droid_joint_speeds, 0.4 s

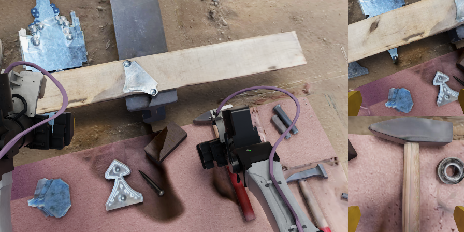R joints 19 92 56 -32 -2 -5, 327 -107 63, 34 16 -93, 42 -91 0, 93. L joints 13 76 94 -81 6 10, 276 276 292, 46 0 -89, 2 -100 1, 94. Camera 63 -9 1063, 31 3 -95, 11 -99 0

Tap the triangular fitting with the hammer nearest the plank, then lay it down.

[0.01, 0.00, 0.00, -0.01, 0.00, 0.01, 0.00, 0.00, 0.00, 0.00, 0.00, 0.00, 0.00, 0.00]
